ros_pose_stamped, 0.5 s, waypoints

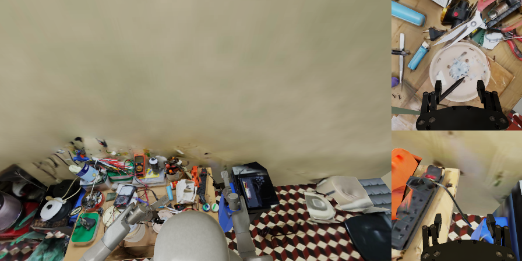R 564 -216 90, 80 14 -58, 16 -99 -2, 69. L 345 192 129, 23 -30 -93, -81 -58 -1, 56. Camera -40 -5 1321, 67 -5 -74, -7 -100 0
right_pose: {position: {x: 0.5638, y: -0.2162, z: 0.0897}, orientation: {x: -0.886, y: -0.066, z: -0.457, w: 0.047}}
right_gripper: {position: 0.0694}
left_pose: {position: {x: 0.3447, y: 0.1922, z: 0.1289}, orientation: {x: 0.873, y: -0.449, z: 0.174, w: 0.084}}
left_gripper: {position: 0.0565}

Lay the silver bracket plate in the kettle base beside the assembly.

left_pose: {position: {x: 0.3489, y: 0.1893, z: 0.0651}, orientation: {x: 0.878, y: -0.478, z: 0.016, w: 0.009}}
left_gripper: {position: 0.0568}
